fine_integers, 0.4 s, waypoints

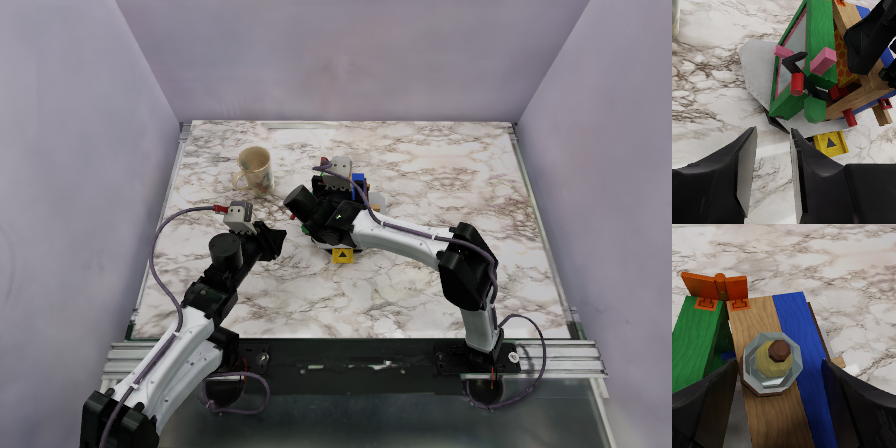R 367 11 177, 91 -29 -30, -25 -95 16, 70. L 266 182 162, 89 -38 -25, -25 -87 42, 27. Camera -162 46 951, 50 -1 -87, -1 -100 1
36742,1061,17667,23267,-1549,16556,6991,26586,18153,16182,21436,595,15208,2661

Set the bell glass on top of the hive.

37244,1886,19276,25776,1763,18219,6984,26592,18155,16205,21433,587,15221,2744
